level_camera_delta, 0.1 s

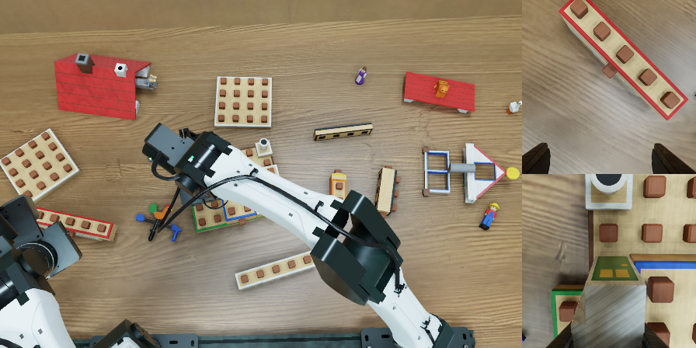R -97 821 266, -5 98 19, 97 0 23, 31. L -347 734 132, -22 91 35, 84 -1 54, 52. Camera 906, 0 94 34, 100 0 0

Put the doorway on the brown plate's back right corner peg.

R500505500500500500469 L500500500500500500501
